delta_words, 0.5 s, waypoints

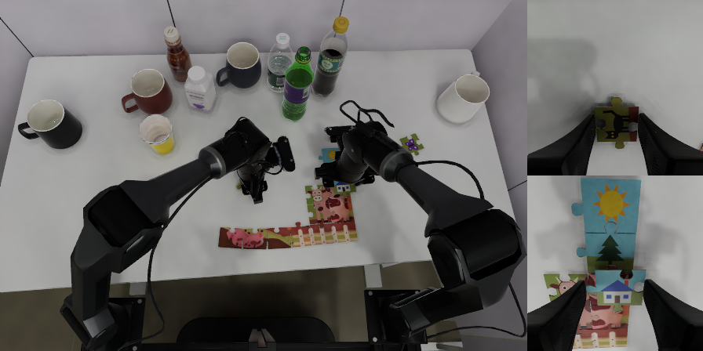R 196 816 293, 3 100 0, 100 -3 9, 59. L -11 831 297, 1 100 1, 23 1 -97, 44. Camera 848, 2 94 35, 100 -2 0

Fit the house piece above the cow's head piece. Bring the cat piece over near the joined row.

R close 11 L right 7 down 5 away 2 cw 3 tipleft 1 close 6
